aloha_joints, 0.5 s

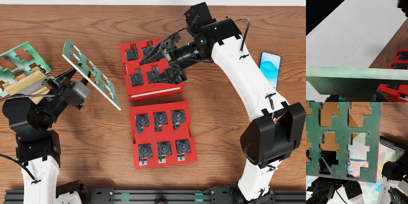R joints 21 113 105 -69 -68 50, 330 40 278, -24 89 -38, -50 -45 -74, 56. L joints 17 54 30 19 50 44, 320 208 303, 83 -56 -7, -46 -60 -65, 27. Camera 31 31 903, 32 0 -95, -1 -100 0
[0.295, 0.949, 0.529, 0.330, 0.881, 0.770, 0.29, 0.360, 1.980, 1.837, -1.198, -1.182, 0.881, 0.59]

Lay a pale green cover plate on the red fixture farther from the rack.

[0.213, 0.905, 0.511, 0.347, 0.944, 0.829, 0.00, 0.450, 1.995, 1.810, -1.061, -1.209, 0.967, 0.58]
